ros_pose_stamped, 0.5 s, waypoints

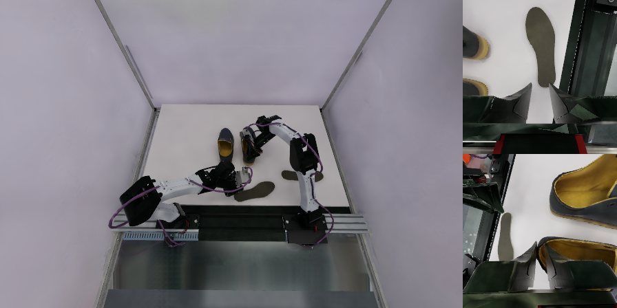R 324 -37 78, -41 74 -54, 91 25 -34, 15. L 148 20 70, 10 -72 -69, -99 -16 3, 38. Camera -156 48 946, 50 0 -87, 1 -100 0
right_pose: {position: {x: 0.3235, y: -0.0373, z: 0.0779}, orientation: {x: -0.591, y: -0.647, z: -0.156, w: 0.456}}
right_gripper: {position: 0.0150}
left_pose: {position: {x: 0.1479, y: 0.0200, z: 0.0701}, orientation: {x: 0.705, y: -0.591, z: 0.292, w: 0.263}}
left_gripper: {position: 0.0385}

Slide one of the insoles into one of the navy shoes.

right_pose: {position: {x: 0.3224, y: -0.0357, z: 0.0693}, orientation: {x: -0.593, y: -0.645, z: -0.148, w: 0.458}}
right_gripper: {position: 0.0000}
left_pose: {position: {x: 0.1399, y: 0.0110, z: 0.0730}, orientation: {x: 0.718, y: -0.560, z: 0.325, w: 0.255}}
left_gripper: {position: 0.0394}
